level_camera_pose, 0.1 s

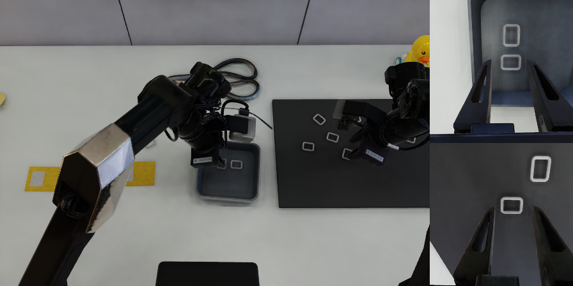R 280 808 369, -32 94 11, 36 1 93, 36. L 12 809 355, 42 91 -2, -7 1 -100, 36. Camera 855, 0 91 42, 100 0 0
R570702342468594511536501593036 L503702339542591498493501400036

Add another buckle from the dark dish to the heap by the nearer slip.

R570702342468594511536501593037 L502710338541591495492499400036
